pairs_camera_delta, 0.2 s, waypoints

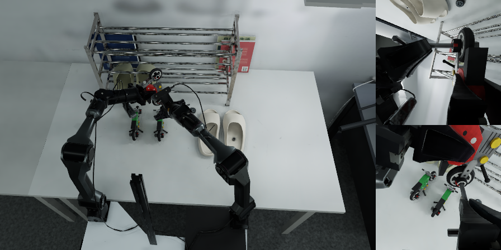R -97 -75 1324, -32 -16 93, 83 -52 19, 8. L -155 -142 1323, 84 -19 51, -51 -60 62, 23. Camera 1351, -1 -51 -86

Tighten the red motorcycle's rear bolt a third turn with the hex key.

R: position x=+0 y=+1 z=-1 rotation rx=-6.5 ry=-8.4 rz=+7.4 grip=-8 | L: position x=+2 y=+1 z=-2 rotation rx=-0.2 ry=+0.4 rz=+0.1 grip=-23
